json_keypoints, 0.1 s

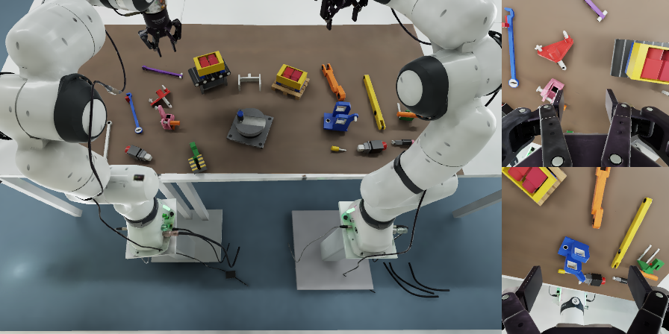R 528 -272 323, -13 -11 -98, 35 -94 6, 88. L 489 318 257, -1 3 -100, 49 -87 -3, 50. Camera -294 6 982, 42 2 -91, 1 -100 -2
{"right": {"points": [544.6, -258.6, 441.5, 509.8, -221.4, 320.2, 547.2, -322.5, 326.6]}, "left": {"points": [490.6, 315.3, 377.0, 506.0, 288.1, 256.0, 472.3, 348.9, 258.0]}}

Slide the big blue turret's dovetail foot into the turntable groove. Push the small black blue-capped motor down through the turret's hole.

{"right": {"points": [524.5, -228.5, 443.5, 483.6, -201.1, 321.3, 534.2, -296.8, 331.3]}, "left": {"points": [463.9, 287.2, 364.7, 485.1, 260.1, 244.6, 443.5, 316.2, 244.9]}}
